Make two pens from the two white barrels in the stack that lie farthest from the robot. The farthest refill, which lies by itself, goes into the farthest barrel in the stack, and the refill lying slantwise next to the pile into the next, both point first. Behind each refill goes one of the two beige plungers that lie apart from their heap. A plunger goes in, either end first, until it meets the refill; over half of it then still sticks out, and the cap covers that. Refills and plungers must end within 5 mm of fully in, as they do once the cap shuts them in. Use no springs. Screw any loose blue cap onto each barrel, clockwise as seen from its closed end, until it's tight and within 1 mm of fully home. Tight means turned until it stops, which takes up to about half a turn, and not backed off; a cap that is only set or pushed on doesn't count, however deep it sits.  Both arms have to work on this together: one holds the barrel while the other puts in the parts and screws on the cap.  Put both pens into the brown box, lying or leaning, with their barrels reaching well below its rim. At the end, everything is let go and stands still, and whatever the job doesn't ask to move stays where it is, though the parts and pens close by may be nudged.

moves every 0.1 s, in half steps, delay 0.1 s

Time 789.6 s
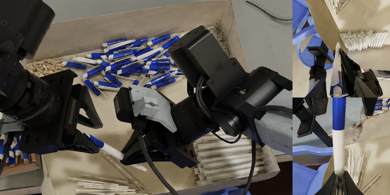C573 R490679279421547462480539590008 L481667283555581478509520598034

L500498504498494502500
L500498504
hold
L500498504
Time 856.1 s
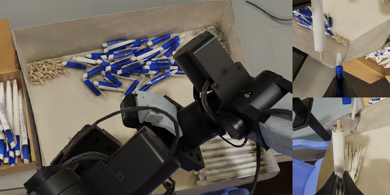C573 R492683279423552464482536591008 L476670283480580557434531432008

R490496503 L514480516511500491492
R494498501 L513480513509500491492
L511482509507500493492
L508486505505500494492
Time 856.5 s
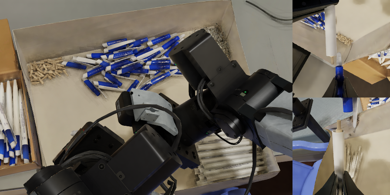C573 R491682280422552464481535592008 L477669285481579559435535433008

L504486504
L504488502
L502488502
L502490500
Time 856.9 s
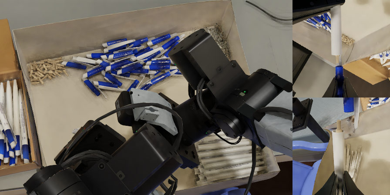C573 R491683280422552464481535592008 L477668285482578560435536433008

L500494500
hold
hold
hold
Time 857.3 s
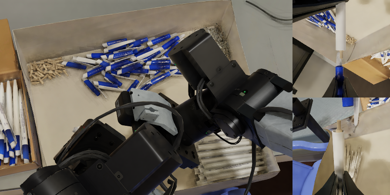C573 R491682280422552464481535592008 L478667285483578560435538434008

hold
R500498498 L500504496498500500492
R500496496498498502494 L501506492496500498492
R501494494 L503508490494500497492
R501492494498498504494 L505510490492500495492
R501494494 L505512488492500495492
R501494494 L505510490492500495492
R500496498498500502494 L507510491492500495492
R502500500500500500494 L507510489492502495492
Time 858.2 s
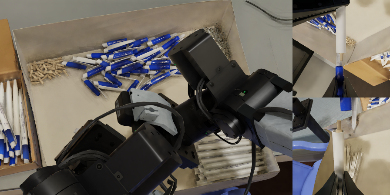C573 R490682280422552464481535592008 L478668285485579559436538433008

L507512489490502495492
L507512489490502495492
R500498498 L509512489491502493492
R500496496498500502494 L509512489491502493492
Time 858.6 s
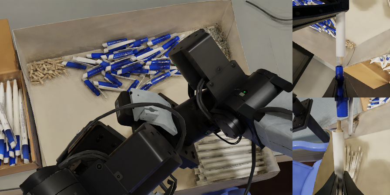C573 R490682280422552464481535592008 L479668284486580558436537433008

R500496496 L507510491492500495492
R500496496 L505508492494500497492
R500496498 L503508492
R500496498 L503508492
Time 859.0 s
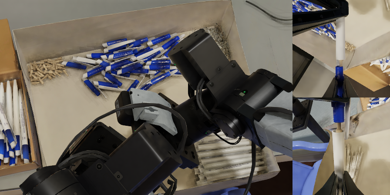C573 R490682280422552464481535592008 L480668284488581557436537433008

R500498498 L503508492
R500498496 L501508494
R500498496 L500506496
R502498498 L500506496
L500504498
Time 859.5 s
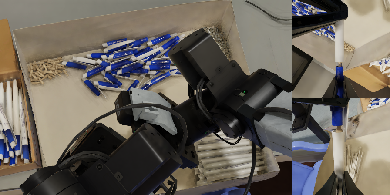C573 R490682280422551464481536592008 L480669283488582556436537433008

hold
hold
hold
hold
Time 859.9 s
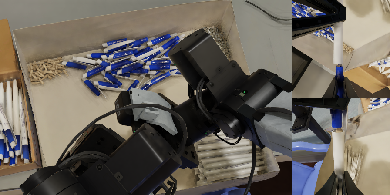C573 R490682279422551464481536591008 L480669283488582555436537432008

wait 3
R500498498502498502494 L502502500498500498492
R500496496504496502494 L504504498
R498494496502496504494 L506506497496502498492
R498494496502496504494 L506506497
R498492496 L506506497496502496492
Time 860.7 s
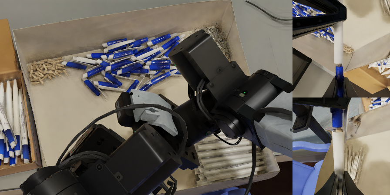C573 R490682279422550463480536591008 L480669283489583555436536432008

R498492496 L507506495496502496492
R500492496500498504494 L506506497
R500492496498498502494 L506504499
R500494498496500502494 L506504499
